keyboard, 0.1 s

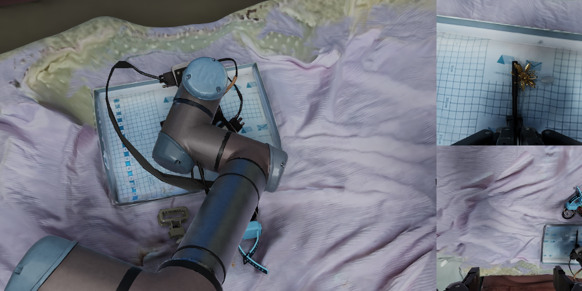R 366 940 333, -12 88 47, -98 -2 -21, 88. L -63 1342 568, -14 99 10, 93 9 35, 6. Camera 1396, 0 93 37, 100 0 0

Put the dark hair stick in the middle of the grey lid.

L> z14
